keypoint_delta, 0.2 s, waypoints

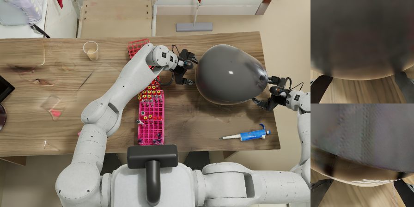R 437 1163 483, -57 64 52, 46 -28 85, 82. L 178 1155 560, 71 70 7, -20 30 -93, 82. Camera 1268, 0 94 34, 100 0 0

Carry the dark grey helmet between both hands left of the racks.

R490497502495495496490493499 L513488497506494498507492498
